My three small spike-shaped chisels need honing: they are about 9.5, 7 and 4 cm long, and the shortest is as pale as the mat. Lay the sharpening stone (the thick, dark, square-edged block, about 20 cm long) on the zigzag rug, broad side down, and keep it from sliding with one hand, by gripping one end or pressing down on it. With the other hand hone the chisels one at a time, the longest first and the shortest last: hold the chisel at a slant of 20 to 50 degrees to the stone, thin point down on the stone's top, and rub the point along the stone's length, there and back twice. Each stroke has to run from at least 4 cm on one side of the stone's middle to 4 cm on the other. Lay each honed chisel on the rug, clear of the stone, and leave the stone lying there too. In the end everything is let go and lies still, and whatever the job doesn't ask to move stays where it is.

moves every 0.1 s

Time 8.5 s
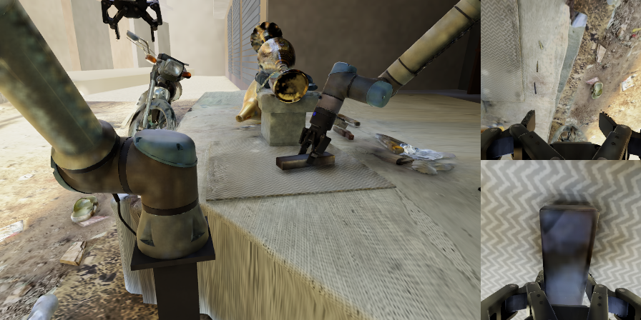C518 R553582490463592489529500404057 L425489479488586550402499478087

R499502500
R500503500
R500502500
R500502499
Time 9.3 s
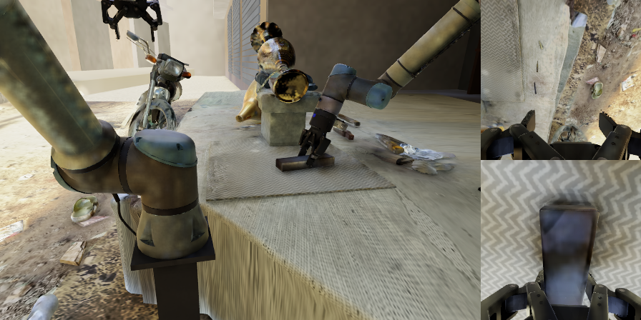C518 R553584490463592489529500404057 L425489479488586550402499478087

R500503500
R500503500
R501503499
R501504499
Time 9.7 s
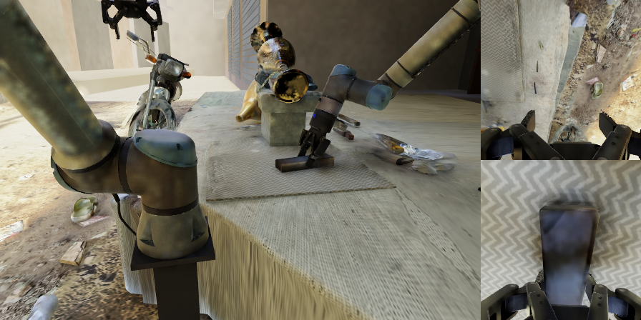C518 R553584490463592489529501404057 L425489479488586550402499478087

R500500500
hold
hold
hold
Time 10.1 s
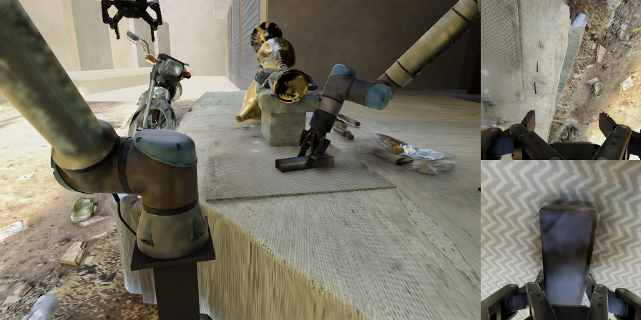C518 R553584490463592489529500404057 L425489479488586550402499478087

hold
R500500500500500500518
R500500500500500501518
R500500500500500501518
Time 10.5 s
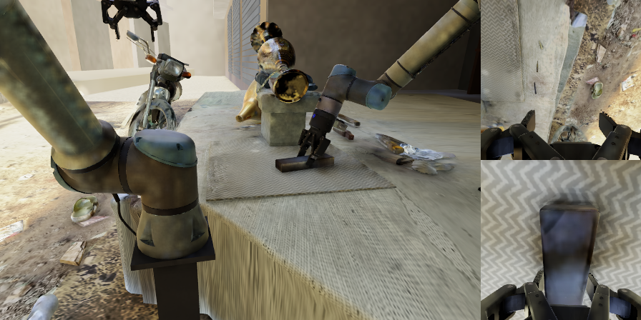C518 R553584490463592489529501404067 L425489479488586550402499478087

R500500500500500500514
R510493503498500506500
R519486506496500512500
R527480509495500517500
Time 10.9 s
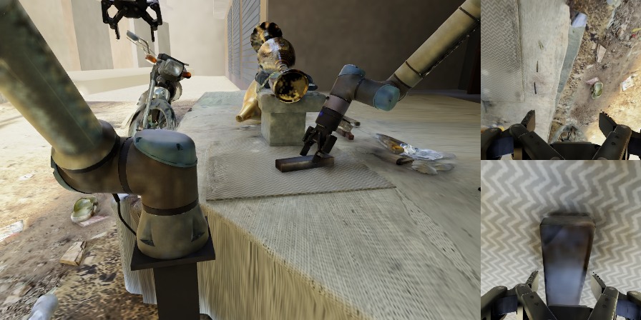C518 R556582491457589487529500404075 L425489479488586550402499478087

R526479509495500516500
R526479509495500517500
R525479508495500517500
R526480508495500517500
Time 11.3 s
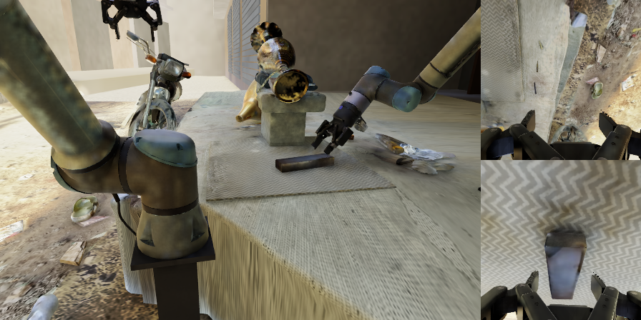C518 R566575494439577482529500404075 L425489479488586550402499478087

R526479508495500516500
R517487505496500510500
R507494502499500505500
hold
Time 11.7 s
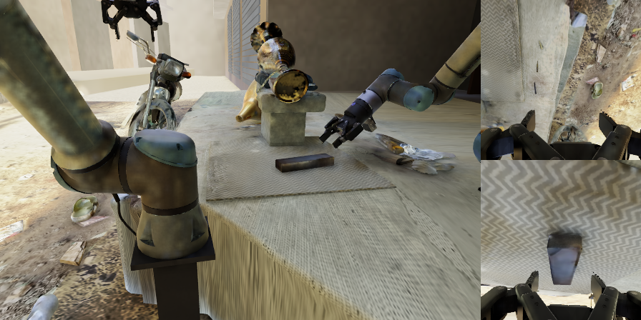C518 R572569496429567479529500404075 L425489479488586550402499478087

hold
hold
R500514501
R500540501499500500500
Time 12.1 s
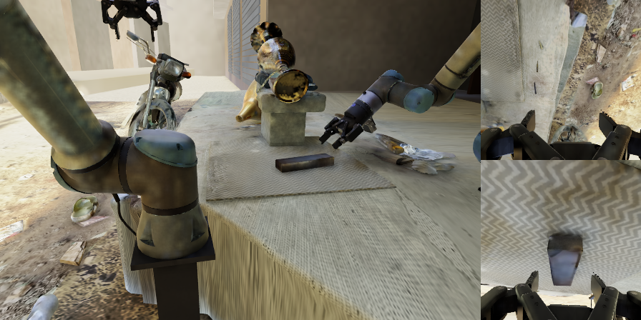C518 R572572496429567479529501404075 L425489479488586550402499478087

R500550500
R501533499
R500510499
hold
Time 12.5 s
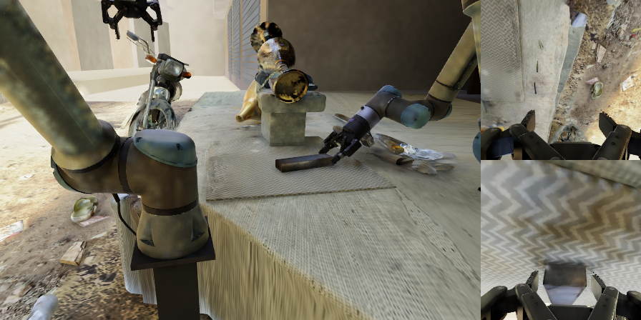C518 R572583496429567478529500404075 L425489479488586550402499478087

hold
hold
R500500500500499500460 L500500500500500500460
R500500500500499500460 L500500500500500500460
R500499500500500500460 L500500500500500500460
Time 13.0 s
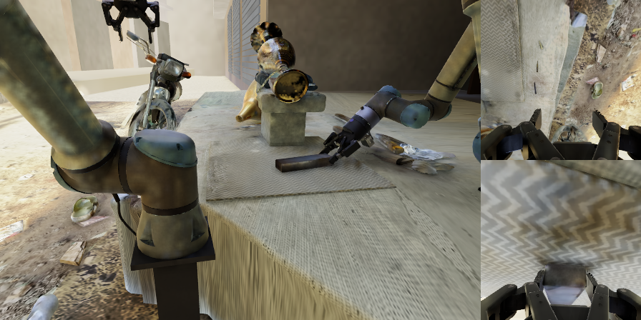C518 R572583496429567478530500405059 L425489479488586550402499478065

R500499501500500500460 L500500500500500500460
R500499500500500500460 L500500500500500500464
R500499500500500500460 L500500500500500500474
R500499500500500500460 L500500500500500500483
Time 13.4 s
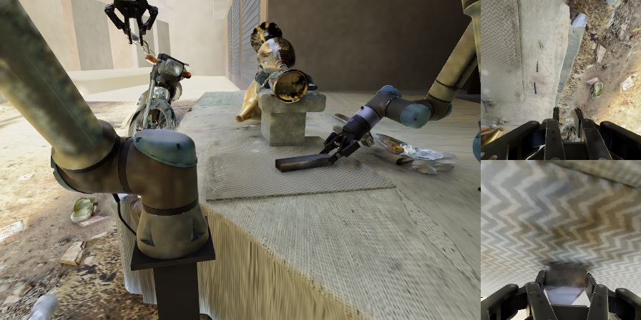C518 R572583496429567478529500404057 L425489479488586550402499478022

hold
hold
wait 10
L501501503
L502504512498500500500
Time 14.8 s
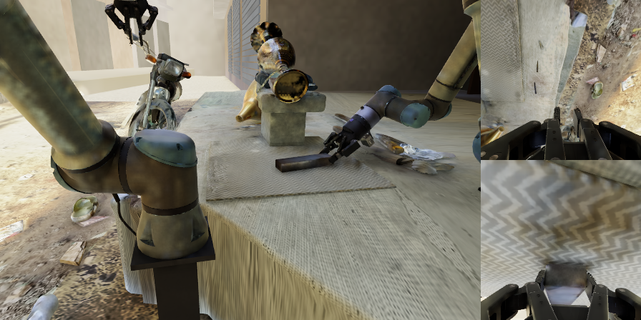C518 R572583496429567478530500405057 L426489479488586550402499478021

L505508526496500499500
L508514541494501498500
L511521553492501498500
L513530563491501498500
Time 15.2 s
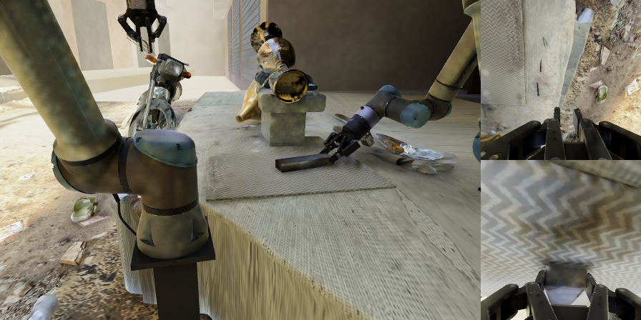C518 R572583496429567478530500405057 L429495495490590542402499479021

L515539570489501497500
L517550575489501497500
L517560577488501497500
L518571577488501497500
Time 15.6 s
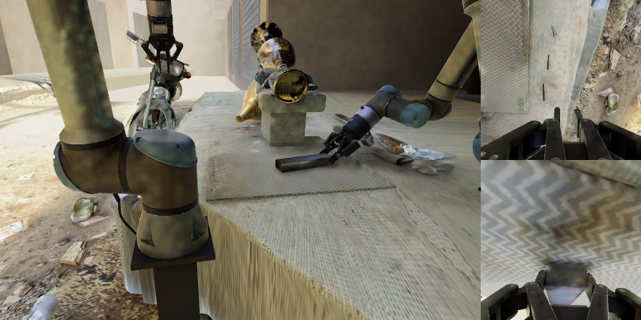C518 R572583496429567478530500405057 L434511518493595531402499480021

L518580574487500496500
L518588568487500497500
L518592560488500497500
L517592551489500497500
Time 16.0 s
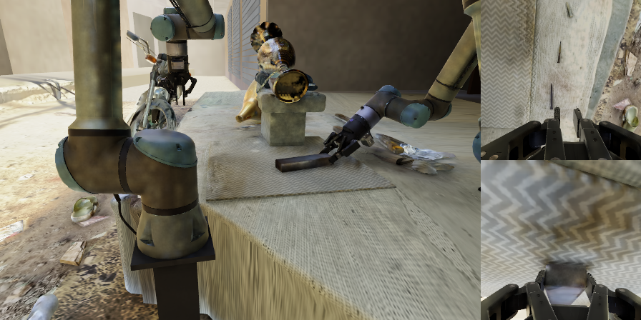C518 R572583496429567478530500405057 L442546546497599513402500481021

L515589541490500497500
L512582532491500498500
L510570523492500499500
L508553515494500499500
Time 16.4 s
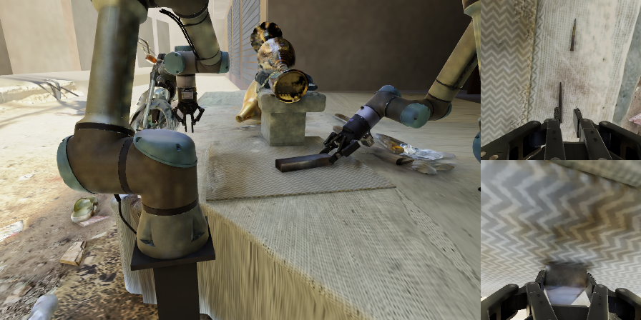C518 R572583496429567478530500405057 L446574557499600502402500481021

L505533509496500499500
L502515504
L501504502
hold
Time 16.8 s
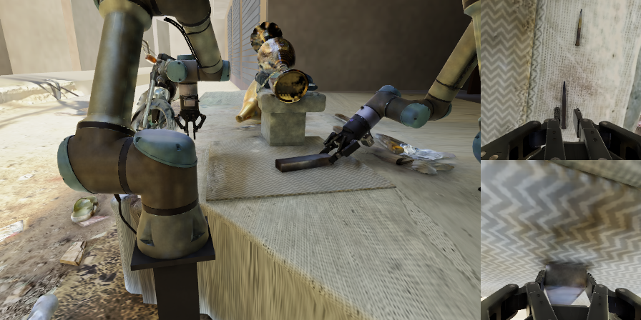C518 R572583496429567478530500405057 L447580559500600500402500481021

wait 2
L500513502
L499537505500500497500
L499547505500501497500
L499532502
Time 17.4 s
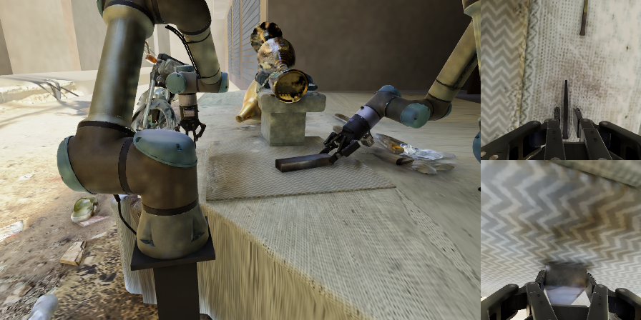C518 R572583496429567478530500405057 L447590560503600500402503481021

L500510500
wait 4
L500501500
L500502500
hold
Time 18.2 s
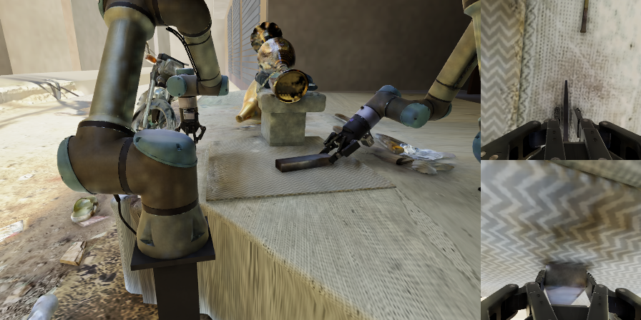C518 R572583496429567478530500405057 L447593560503600500402503481021

L500502500
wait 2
L500501500
hold
L500502500
hold
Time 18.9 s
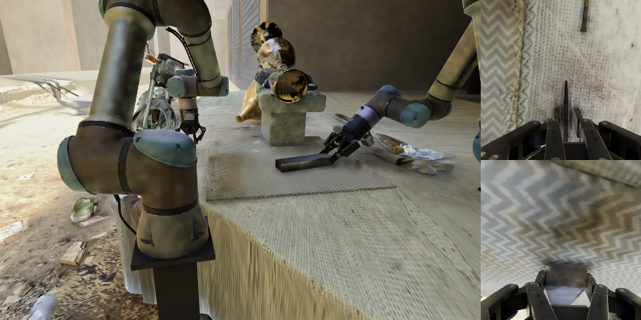C518 R572583496429567478530500405057 L447594560503600500402503481021

L500502500
hold
L500502500
hold
L500502500
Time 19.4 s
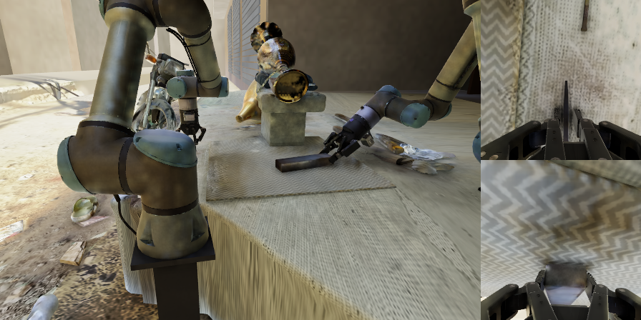C518 R572583496429567478530500405057 L447594560503600500402503481021

hold
L500502500
L500502500
L500500500
hold
L500499500
L500498500
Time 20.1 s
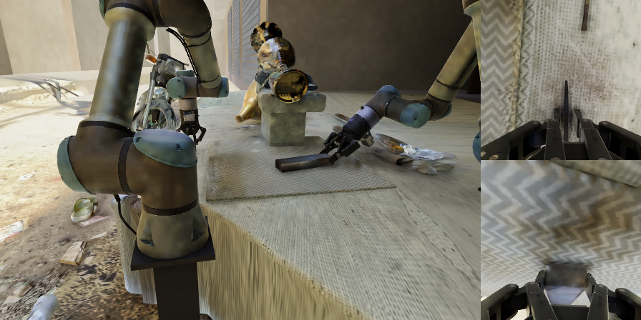C518 R572583496429567478530500405057 L447595560503600500402503481021

L500497501
L500497501
L500497501
L500498501501500500479
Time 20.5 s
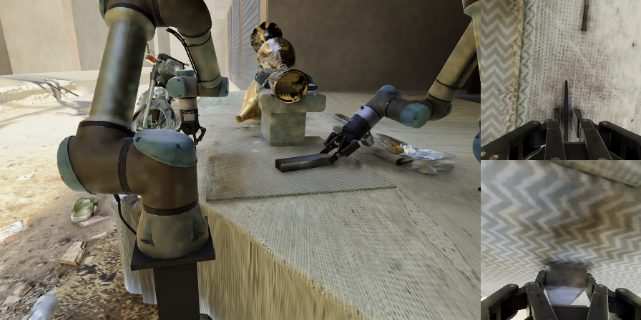C518 R572583496429567478530500405057 L447594560503600499402503481021

L500498501501500500479
L500498501501500500480
L500499500500500500493
L500500500500500500493
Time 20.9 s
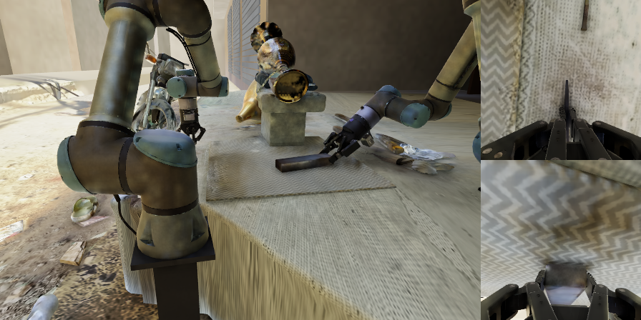C518 R572583496429567478530500405057 L447594560503600500402503481007

L500500500500500500493
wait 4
L500482500
L500465500
L502451485
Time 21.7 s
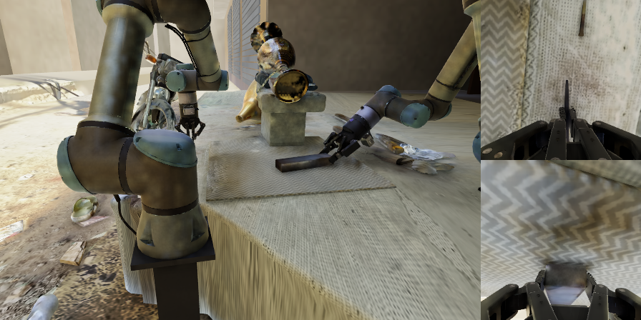C518 R572583496429567478530500405057 L447588560503600500402503481007

L503452470
L505456453
L505461448
L504475460
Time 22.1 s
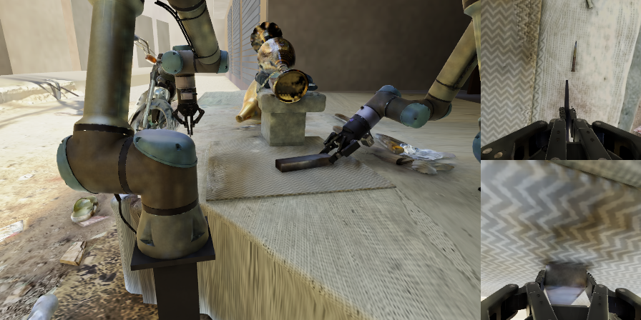C518 R572583496429567478530500405057 L449571544503600500402503482007

L502486477
L501495490
L501495490
L500495491
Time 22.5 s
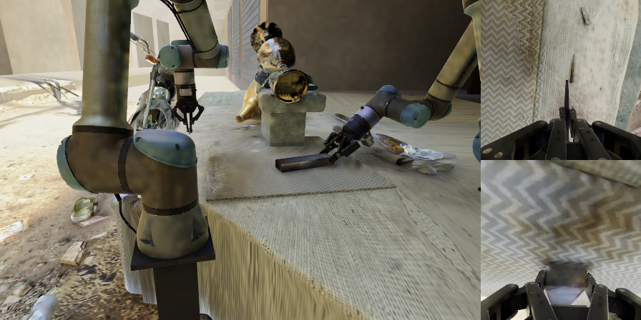C518 R572583496429567478530500405057 L449568539503600500402503482007

L500496492
L500497493
L501497493
L501497493
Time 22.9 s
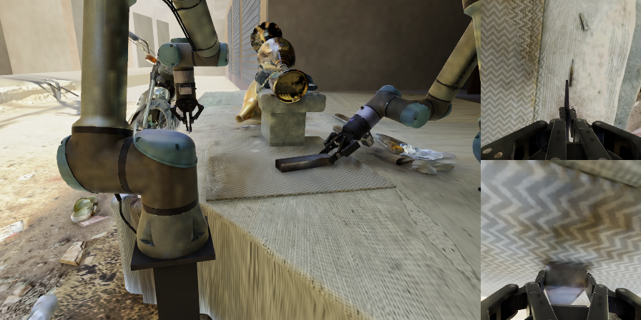C518 R572583496429567478530500405057 L449566537503600500402503482007

L500497494
L500498495
L500498496
L500499496
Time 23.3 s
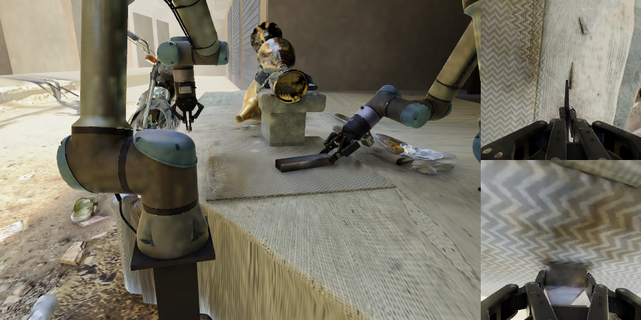C518 R572583496429567478530500405057 L449565535503600500402503482007

L500499496
L500499496
L500499496
L500499497
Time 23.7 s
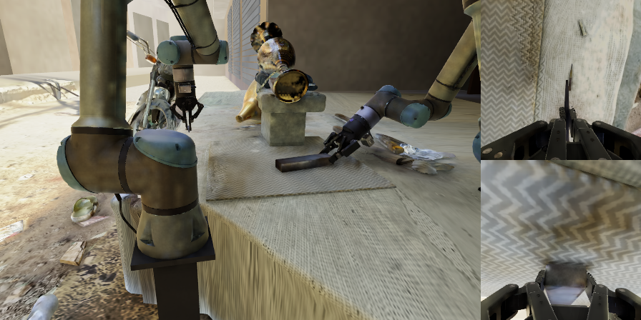C518 R572583496429567478530500405057 L449565534503600500402503482007

L500499497
L500499497
L500499497
L501499497
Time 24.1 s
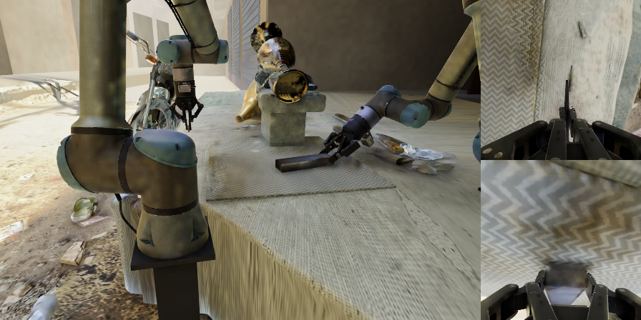C518 R572583496429567478530500405057 L449564533503600500402503482007

L501499497
L500499496
L500499496
L500499497
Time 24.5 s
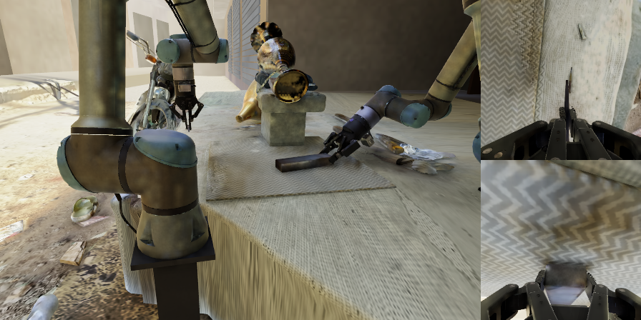C518 R572583496429567478530500405057 L449564532503600500402503482007

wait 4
L504501499
L515504500501501502493
L531508500502502505493
L547511499505503508493
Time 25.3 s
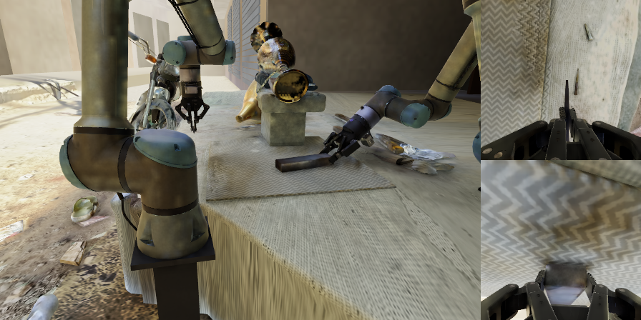C518 R572583496429567478530500405057 L457565532499600502401499483007

L561513496507503510493
L572513492510504510493
L580513488512504510493
L585511482515505509493
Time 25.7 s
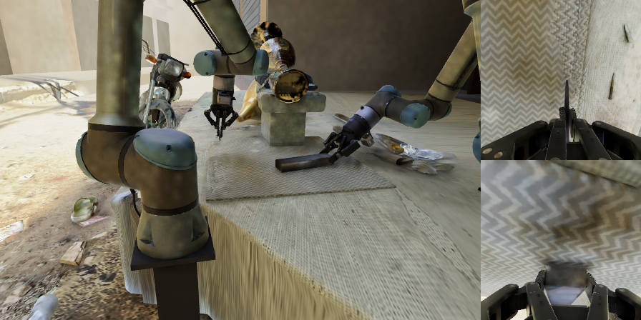C518 R572583496429567478530500405057 L483570528487598516401489487007

L587509476517505507493
L586506470518505504493
L583504466519505501493
L577501462520505499493
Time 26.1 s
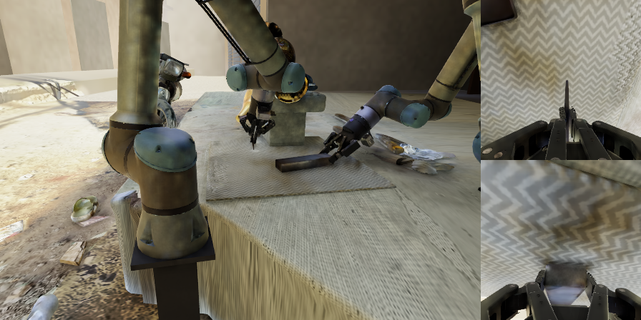C518 R572583496429567478530500405057 L514572517484591539401487490007

L569498459519505497493
L560496459517505495493
L551495462514504493493
L540495468512504493493
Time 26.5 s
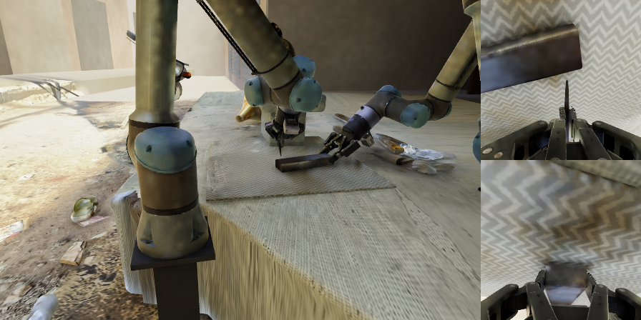C518 R572583496429567478530500405057 L535571502493581558400495494007

L529496475509503494493
L517497484506502497493
L508499493
L502499499
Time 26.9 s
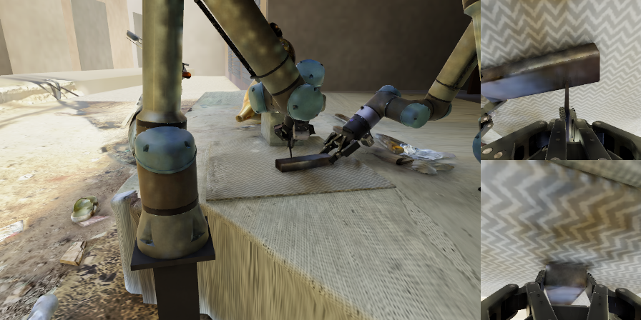C518 R572583496429567478530500405057 L541570497497577563400500496007

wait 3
L500501500
L499502500
L499503500
L498503499
L498503499
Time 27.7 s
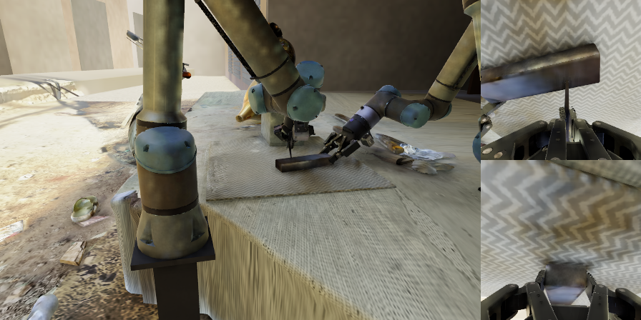C518 R572583496429567478530500405057 L541570497497577563400500496007

L498503499
L499502500
L499503499
L499503499
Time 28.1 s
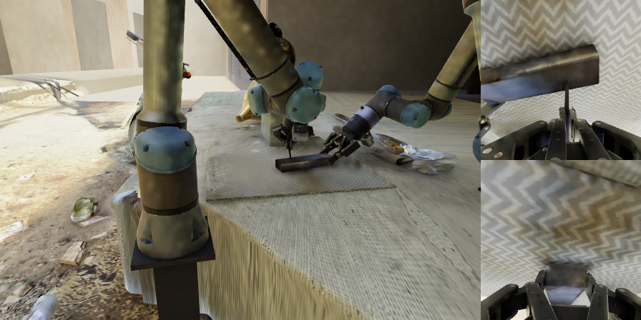C518 R572583496429567478530500405057 L541571497497577563400500496007

L498503499
L500500500
hold
hold
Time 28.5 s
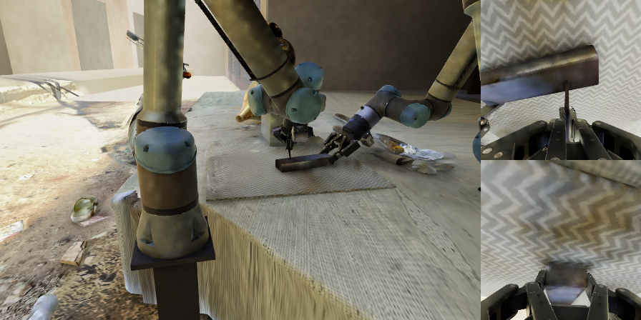C518 R572583496429567478530500405057 L541571497497577563400500496007

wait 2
L504501501
L507502502
L512502504
L514501505501500500493
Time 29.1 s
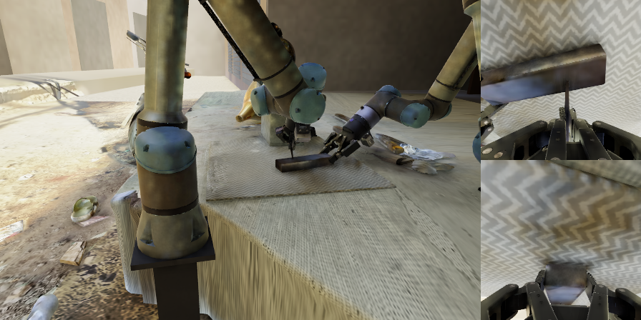C518 R572583496429567478530500405057 L543572498497577563400500496008

L516501505
L516501505
L511500503
L511500503501500500493
